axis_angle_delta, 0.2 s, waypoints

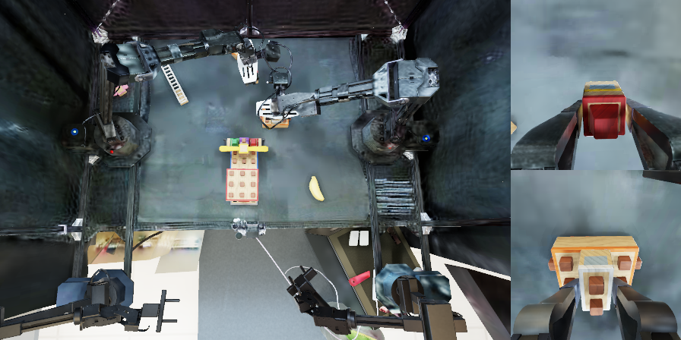R 79 -90 59, 27 2 -96, 0 100 3, 31. L 222 -8 67, 2 -24 -97, -99 -11 1, 30. Camera -310 -5 1035, 19 -1 -98, -1 -100 1

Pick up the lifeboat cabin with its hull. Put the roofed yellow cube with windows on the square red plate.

right position: -0.2 0.0 0.0; rotation: -0.79 0.60 -0.09 0.7; gripper: 1.9
left position: -4.5 1.5 5.6; rotation: -0.87 -0.33 -0.37 1.4; gripper: 2.0
